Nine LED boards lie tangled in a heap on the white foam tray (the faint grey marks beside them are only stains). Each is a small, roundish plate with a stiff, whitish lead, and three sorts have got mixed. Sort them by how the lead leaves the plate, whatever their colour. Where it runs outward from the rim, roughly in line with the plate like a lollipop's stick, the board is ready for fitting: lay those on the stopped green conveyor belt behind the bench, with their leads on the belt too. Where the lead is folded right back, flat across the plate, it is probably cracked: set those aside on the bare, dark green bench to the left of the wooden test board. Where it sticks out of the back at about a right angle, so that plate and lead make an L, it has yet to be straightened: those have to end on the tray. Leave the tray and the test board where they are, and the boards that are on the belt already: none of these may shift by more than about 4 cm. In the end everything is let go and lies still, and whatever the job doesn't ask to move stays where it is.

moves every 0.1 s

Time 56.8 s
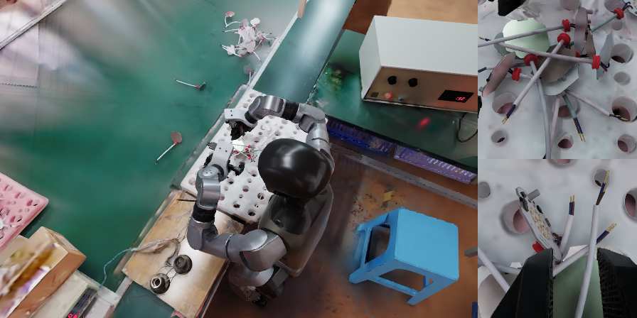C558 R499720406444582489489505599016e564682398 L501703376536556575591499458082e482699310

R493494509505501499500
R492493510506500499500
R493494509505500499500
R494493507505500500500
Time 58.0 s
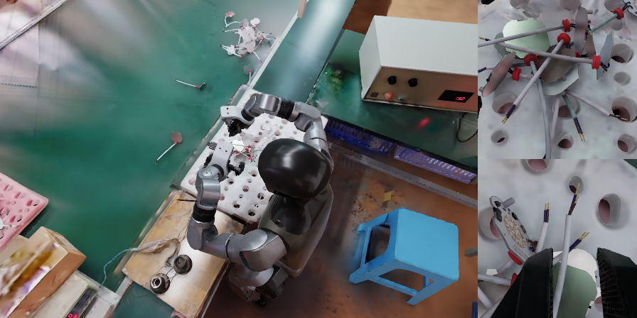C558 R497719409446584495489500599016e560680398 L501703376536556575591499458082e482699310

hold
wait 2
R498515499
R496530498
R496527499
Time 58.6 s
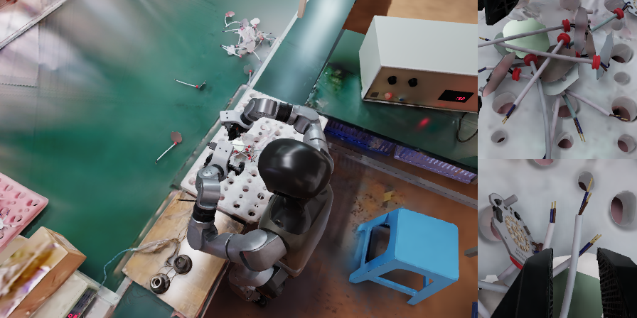C558 R496725408447584493489501599016e560684398 L501703376536556575591499458082e482699310

R492523501
R488524501
R489524500
R493518503
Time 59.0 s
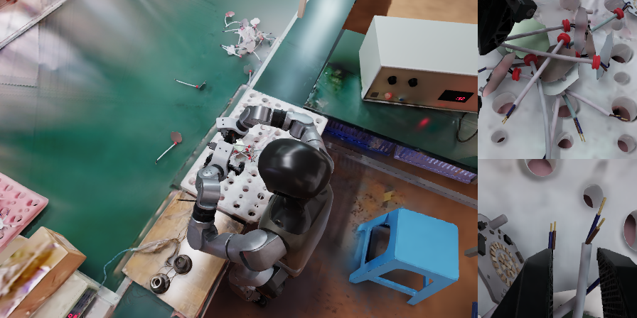C558 R492732408446584493489501599016e557688397 L501703376536556575591499458082e482699310

R496511503
R497508501
R498505500
R498503500
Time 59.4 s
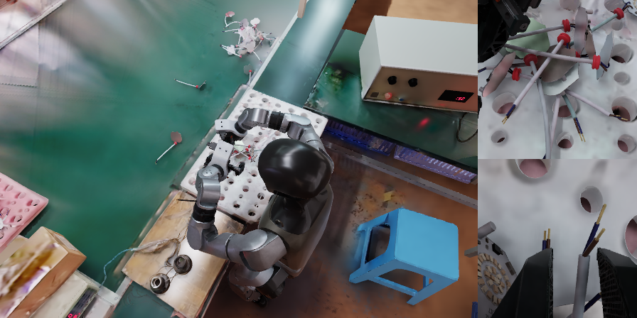C558 R491735408446584494490500599016e555690396 L501703376536556575591499458082e482699310

R499501500500500501495
R500501500500500500495
R500500500500500500493
R500501500500500500494
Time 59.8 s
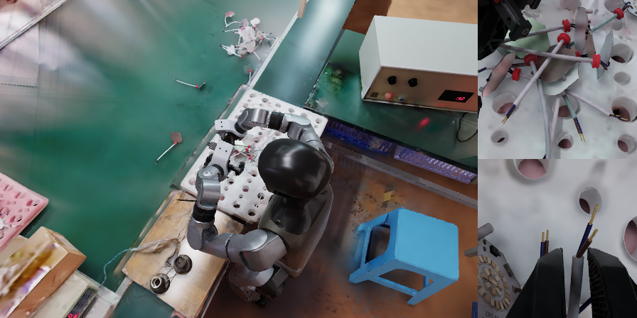C558 R491735408446584494490500599008e555690396 L501703376536556575591499458082e482699310

R500500500500500500495
hold
hold
hold
R500494499500500500505
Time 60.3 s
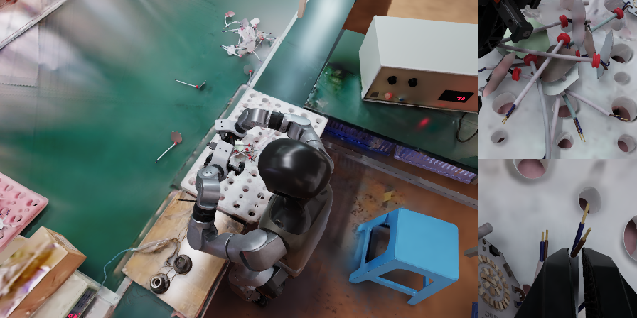C558 R491735408446584494490500599004e555690396 L501703376536556575591499458082e482699310

R500488499
R500478499
R499470500
R499463498
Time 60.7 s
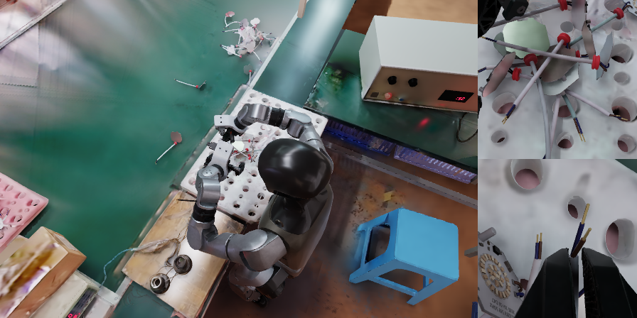C558 R491728409446584496490498599004e555686397 L501703376536556575591499458082e482699310

R500459497
R502473498
R502489497
R501498498
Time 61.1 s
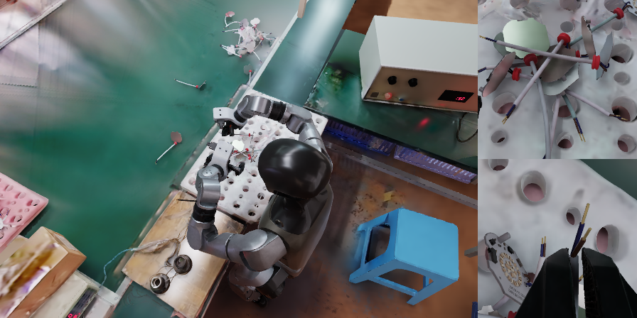C558 R491720409447584496490498599004e554682398 L501703376536556575591499458082e482699310

R500498498
R500498499
R500498499
R500498499
R500498500
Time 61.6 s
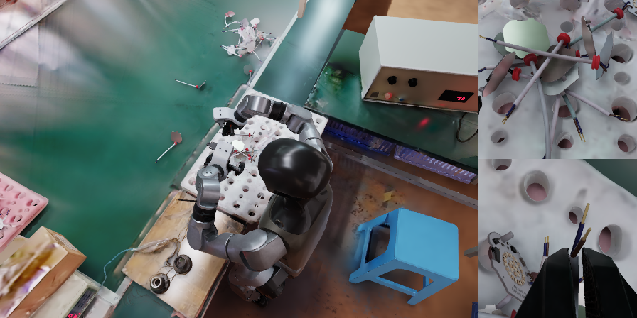C558 R491719409447584495490499600004e554682398 L501703376536556575591499458082e482699310

hold
hold
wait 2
R508504512506500498500 L504507502500503501483
R517508524511499496500 L508514503501505503483
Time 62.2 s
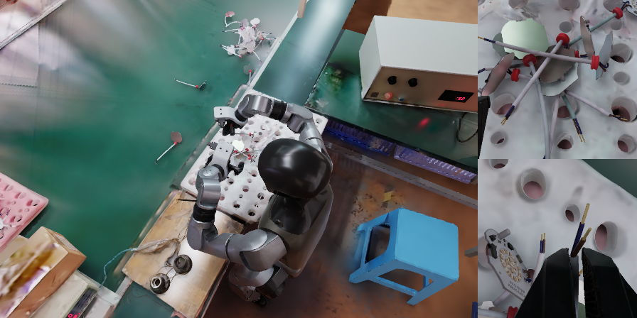C558 R491719409446584496490499600004e555681398 L501703377536556574590499457075e482699310

R520511528513499495500 L510517504501506503491
R521513531514499494500 L510518505501505503482
R522513532515498493500 L511519506501506503482
R522512532514499493500 L510518505501505503490
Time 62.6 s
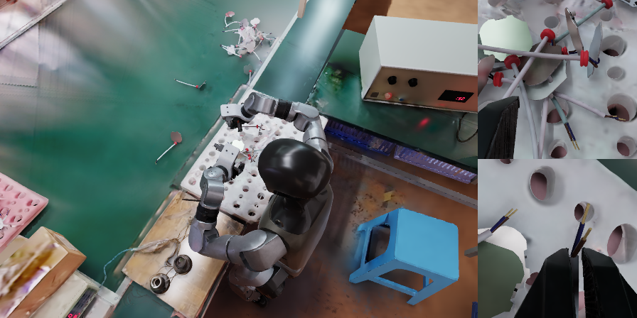C558 R498722419451587508488484598004e559680398 L505709378539557572587503451050e483701309

R523513533514499493500 L511518505502506504482
R524513535515499493500 L511519505502506504483
R523512534515499493500 L510519504501505503490
R518517529512500494500 L510519504501505503481
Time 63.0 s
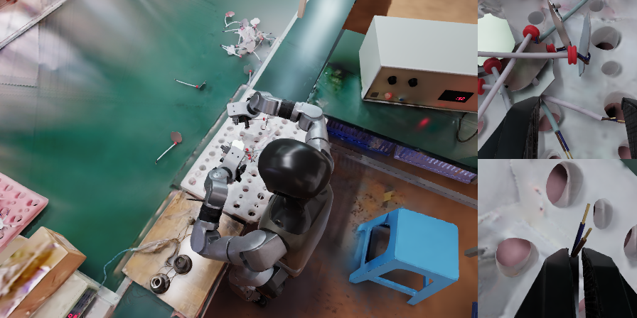C558 R506726431457588522484468594004e563680398 L509716380542557570583507444029e484703308

R513520524509500496500 L510517504501505503482
R510521521507501497500 L510516504502505503491
R507516515505500497500 L508512503501504502500
R504515511503500498500 L504507502
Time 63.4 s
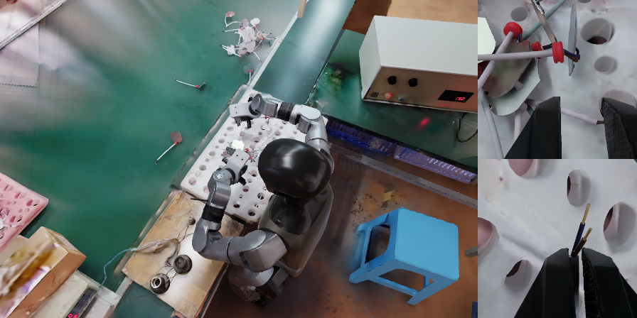C558 R508731437459587528484463591004e562683398 L512721381544558568579510440016e485705308

R504515508502500498500 L502503501
R503514507
R504513506502501498500
R504512505502501498500
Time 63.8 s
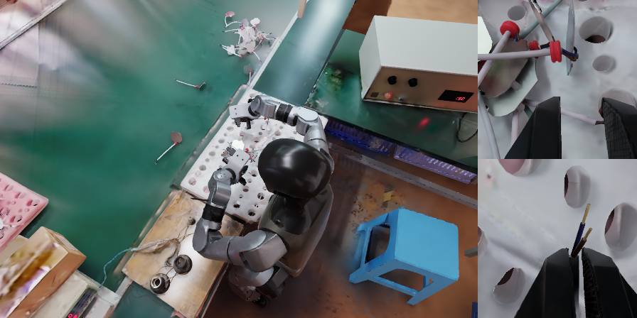C558 R507735438459587529484462591004e561685398 L512721381544558568579510440016e485705308

R504511504
R504510505
R503510504
R504510504
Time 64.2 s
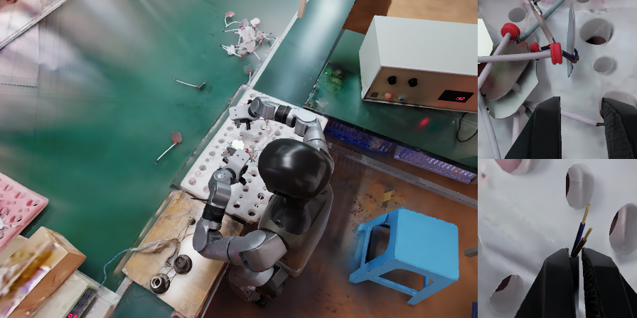C558 R507737439459586529484462591004e560686397 L513721381544558568579511440016e485705308

R503507503501500498515
R504505503501500498515
R504504502501500498510
R503504501
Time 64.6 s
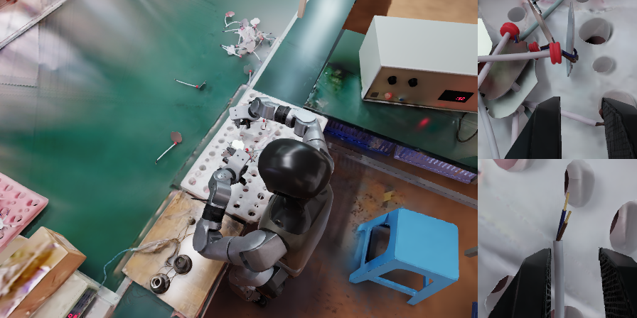C558 R508738439459586529484462591017e560686397 L513721381544558568579510440016e485705308

R503504501
R503504501
R503503501
R502503500
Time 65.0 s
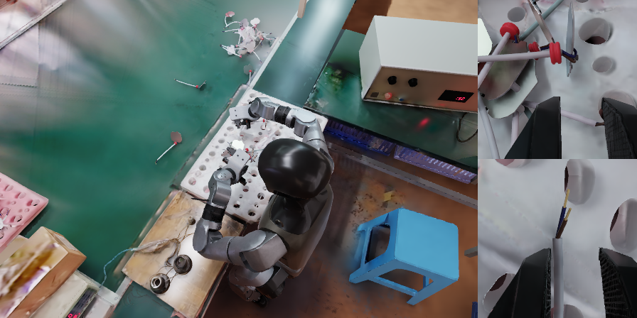C558 R508738440460587530484461591018e560686397 L513721381545558568579510440016e485705308

R501502500
hold
hold
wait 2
R503487495 L503512508
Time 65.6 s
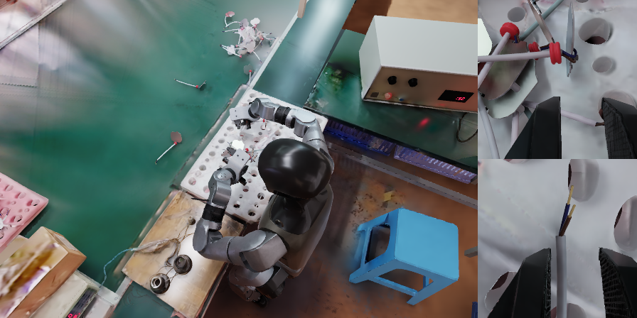C558 R508738440461587530483461591018e560686397 L513722381545558568579510439016e486705308

R505474490 L506525515
R503475488 L504525515
R500475484495499503500 L504523516
R502474484492498505500 L508522519
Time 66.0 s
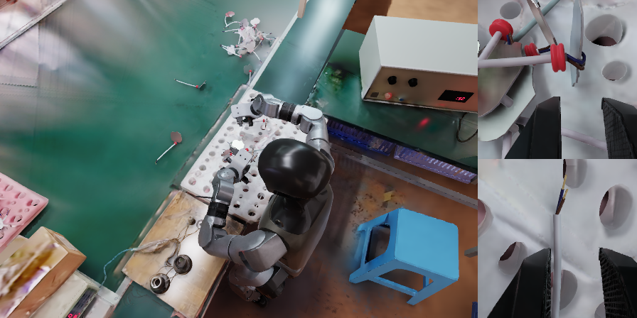C558 R510730437460587529483461591018e564683398 L516730387545558568579510439016e489707311

R498484484487496509508 L509518518
R492500484483494513508 L504514513
R490506485482495516510 L501508508
R493504485482496517507 L502504506
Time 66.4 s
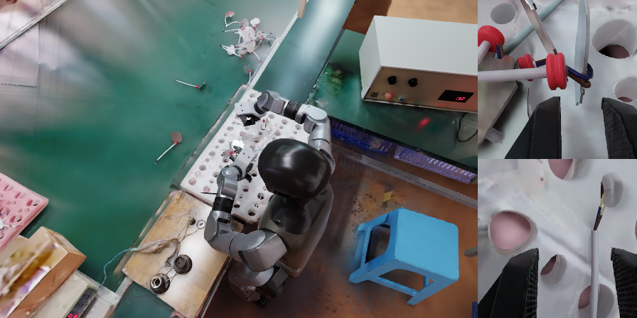C558 R510730432449585511482476595029e568683397 L518734391545558568579510440016e492708315

R496498482483497518509 L501502504
R498494481483498519506 L501501503
R502489481484499520509 L501499502
R505484485486500521506 L501498502
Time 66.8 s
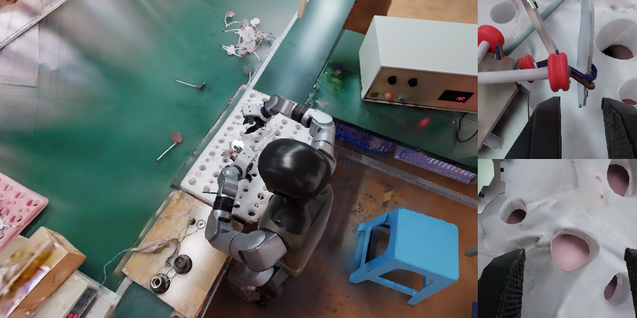C558 R512732425434575494484493598040e573686395 L518735392544558568579510440016e493708315

R510480486488502522509 L501498502
R512477486489503524506 L501498501
R517473488490504525509 L500499501501500501495
R520469491492505526507 L501499500501500500495
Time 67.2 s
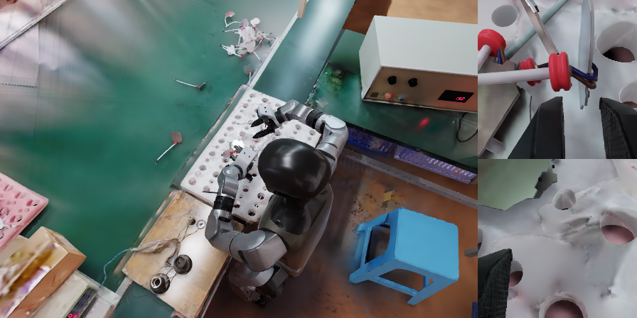C558 R519729420419557488489505599051e584687390 L518735392544558568579511440013e493708316

R525467493495506524510 L500499500500500500493
R528467494497506523507 L500499500500501500494
R522471495498505519500 L500500500500500500495
R523473496499506517508
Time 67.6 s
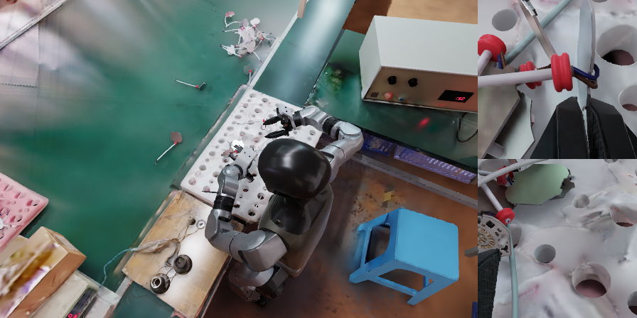C558 R529723417409540492495508599059e593687384 L518735392544558568579511440002e493708316

R528475494500506516507
R534476492500507516500
R520480496502505512500
R520480494503505510507
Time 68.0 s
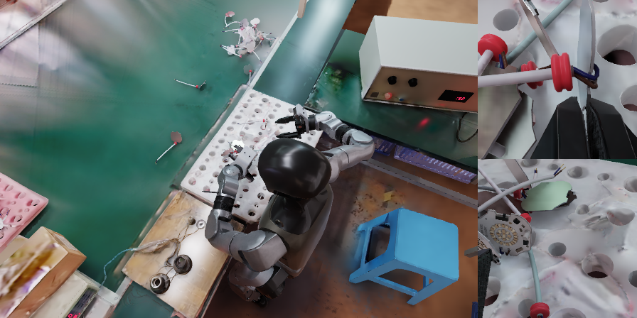C558 R540717415403525499501508600067e600687376 L518735392544558569579511440002e493708316

R526481490502505509507
R536481486502507510500
R522483492502504508500
R521483489503504507506 L500497499
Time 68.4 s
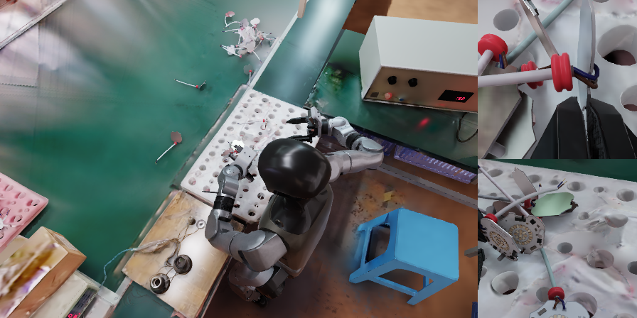C558 R549713411402517505506507600073e605686368 L518735392544558569579511440002e493708316

R525483483503505507506 L500493500
R531481477504507507500 L500489500
R520484485504504506500 L500490501
R519484484504503505505 L501485501
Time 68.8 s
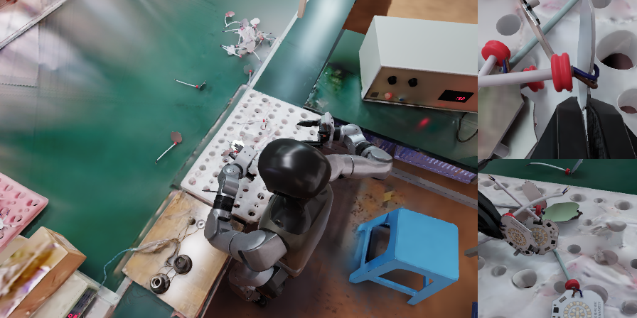C558 R557709405401511511512504599077e608685360 L518733392544558569579511440002e493708316

R521485482503504504505 L500482501
R524485479503505504500 L500480501
R519486482503504504500 L500483500
R513490489502503503500 L500489500
